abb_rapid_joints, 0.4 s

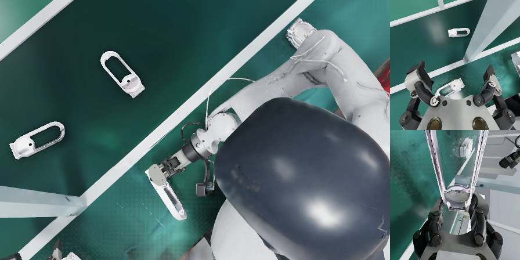R joints -29 -62 -21 -88 -130 12 -2, 298 119 101, 14 92 -36, 5 35 93, 62. L joints 102 -69 -137 -113 33 -48 -66, 355 452 260, 76 -30 -57, -35 -94 2, 121. Camera 153 111 1370, 13 -13 -98, -68 -73 0
T_ROB_R: MoveAbsJ [-28.7,-61.8,-20.7,-88.0,-129.5,11.7,-1.7], vmax, fine, tool0;
T_ROB_R: g_MoveTo 62.1;
T_ROB_L: MoveAbsJ [101.8,-69.3,-136.8,-112.6,32.8,-47.5,-66.4], vmax, fine, tool0;
T_ROB_L: g_MoveTo 120.6;

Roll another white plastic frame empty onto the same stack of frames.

T_ROB_R: MoveAbsJ [-39.8,-81.4,-13.6,-52.5,-124.7,40.6,-25.6], vmax, fine, tool0;
T_ROB_R: g_MoveTo 44.4;
